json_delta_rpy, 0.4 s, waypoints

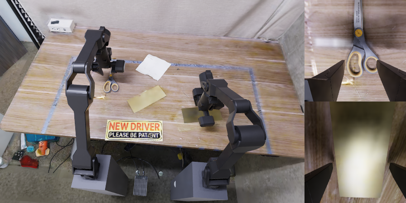R 298 -215 22, 2 1 -100, -99 -17 -2, 86. L 453 251 75, 1 0 -100, 1 -100 0, 47. Camera -103 3 838, 48 1 -88, 7 -100 2

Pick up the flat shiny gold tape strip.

{"right": {"position": {"x": 0.0, "y": 0.4, "z": -10.8}, "rotation": {"roll": 0.0, "pitch": 0.9, "yaw": 0.0}}}
